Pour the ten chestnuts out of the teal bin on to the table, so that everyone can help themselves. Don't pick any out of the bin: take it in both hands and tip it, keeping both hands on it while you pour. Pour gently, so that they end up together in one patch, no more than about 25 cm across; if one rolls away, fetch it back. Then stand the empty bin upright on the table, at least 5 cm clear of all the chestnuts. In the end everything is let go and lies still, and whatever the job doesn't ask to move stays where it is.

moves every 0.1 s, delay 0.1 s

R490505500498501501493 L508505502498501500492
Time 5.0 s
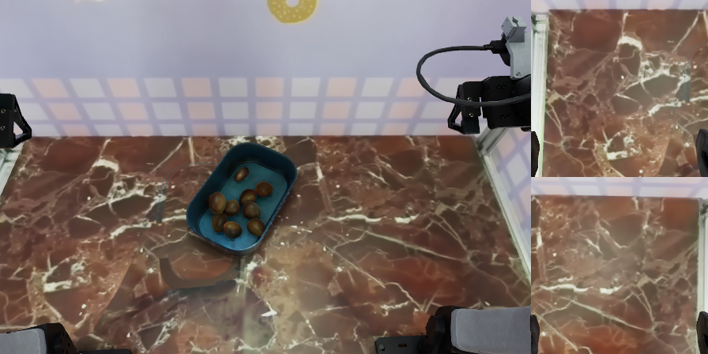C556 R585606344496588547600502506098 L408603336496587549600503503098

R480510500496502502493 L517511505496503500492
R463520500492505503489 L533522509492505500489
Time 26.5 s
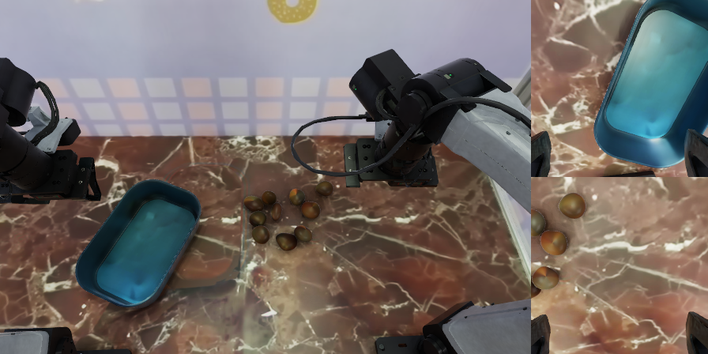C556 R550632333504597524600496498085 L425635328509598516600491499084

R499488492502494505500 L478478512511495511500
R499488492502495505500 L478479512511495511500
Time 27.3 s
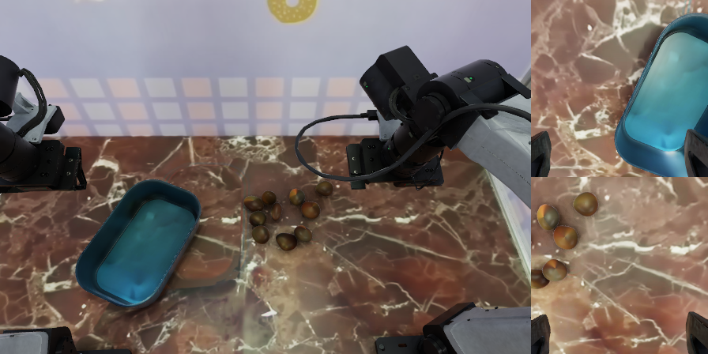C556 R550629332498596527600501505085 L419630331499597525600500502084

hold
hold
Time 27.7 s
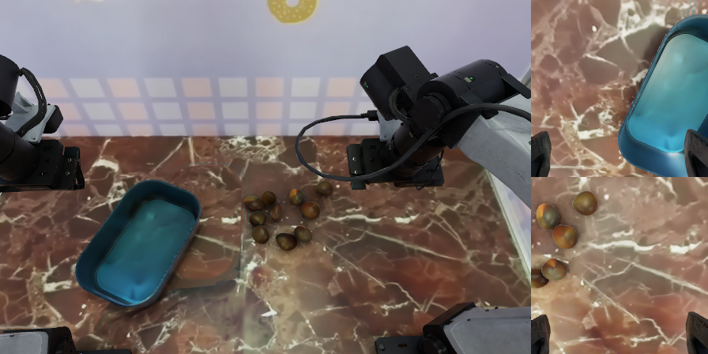C556 R550629332498596526600501505085 L419630331498597525600501503084

hold
hold
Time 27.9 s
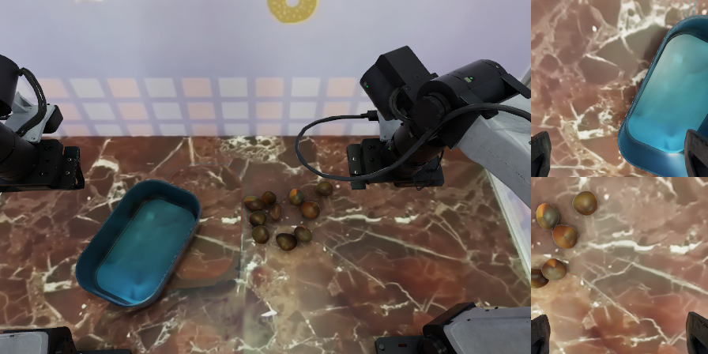C556 R550629332498596526600501505085 L419630331498597525600501503084

hold
hold
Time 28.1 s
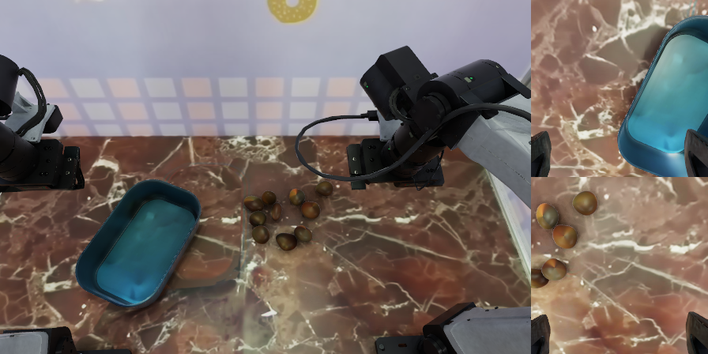C556 R550629332498596526600501505085 L419630331498597525600501503084

hold
hold
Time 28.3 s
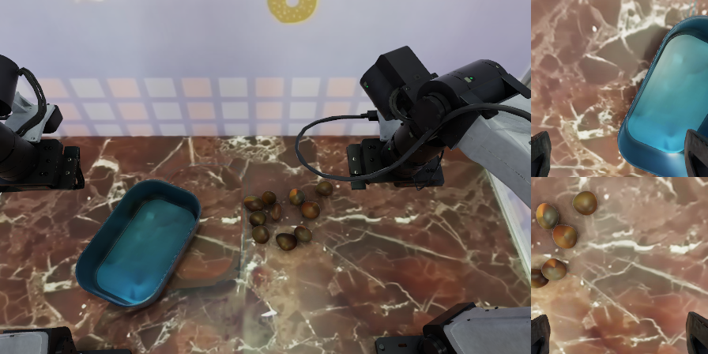C556 R550629332498596526600501505085 L419630331498597525600501503084

hold
hold
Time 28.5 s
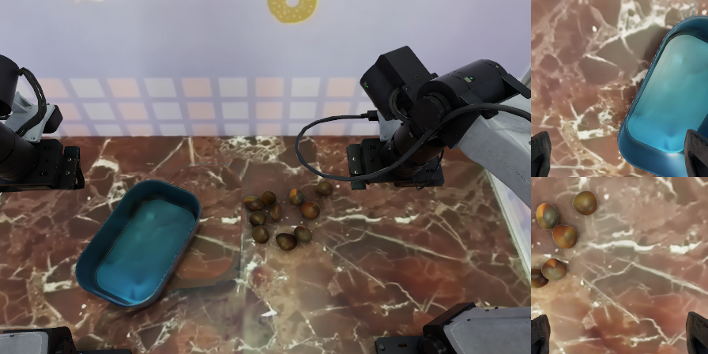C556 R550629332498596526600501505085 L419630331498597525600501503084

hold
hold
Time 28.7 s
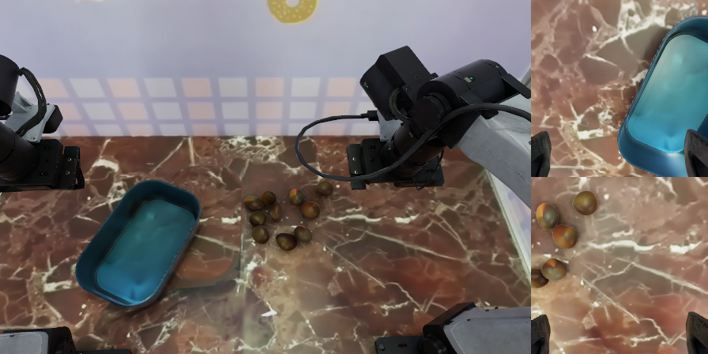C556 R550629332498596526600501505085 L419630331498597525600501503084

done
